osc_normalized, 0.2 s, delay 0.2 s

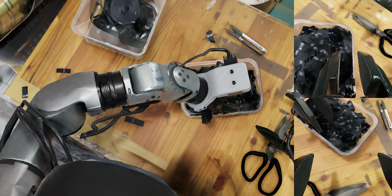R 287 -210 92, 38 65 -66, 86 -51 -1, 82. L 289 -132 73, 13 -76 -64, -93 -31 18, 22. Camera 115 -4 723, 21 6 -98, 26 -97 0

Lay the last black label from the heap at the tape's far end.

[0.000, 0.000, 0.000, 0.000, 0.000, 0.000, -1.00, 0.059, 0.005, 0.018, 0.043, -0.062, -0.002, 0.43]
